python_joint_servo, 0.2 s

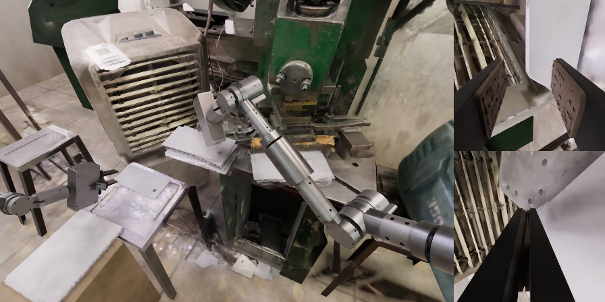R joints 159 -116 -86 -61 -2 74 103, 708 85 92, 64 29 -71, -65 -29 -70, 0. L joints 61 41 -18 -81 84 22 -78, 656 448 -104, 79 -37 -50, -45 21 -87, 34. Torso joints 142. Base. Head 0 42. Camera 82 -2 544, 74 0 -67, -1 -100 0
right.servo_j([2.777, -2.029, -1.501, -1.068, -0.040, 1.294, 1.805])
right.gripper.move(0.000)
left.servo_j([1.061, 0.707, -0.308, -1.416, 1.474, 0.377, -1.366])
left.gripper.move(0.034)
torso.move(0.142)
base.move(0.000, 0.000, 0.000)
head.move(0.000, 0.731)

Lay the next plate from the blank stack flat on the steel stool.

left.servo_j([1.091, 0.696, -0.323, -1.454, 1.435, 0.416, -1.312])
left.gripper.move(0.017)
head.move(0.000, 0.730)
